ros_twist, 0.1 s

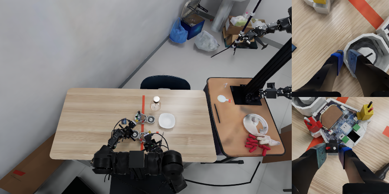R 208 -44 47, 55 30 -78, 49 -87 1, 15. L 293 70 25, 39 -37 -84, -69 -72 0, 7. Camera -127 -34 1291, 49 1 -87, 2 -100 1

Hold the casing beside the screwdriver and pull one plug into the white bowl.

right_twist: {linear: {x: 0.074, y: -0.082, z: 0.179}, angular: {x: -0.04, y: 0.00, z: -0.03}}
right_gripper: {position: 0.000}
left_twist: {linear: {x: 0.000, y: 0.000, z: 0.000}, angular: {x: 0.00, y: 0.00, z: 0.00}}
left_gripper: {position: 0.000}
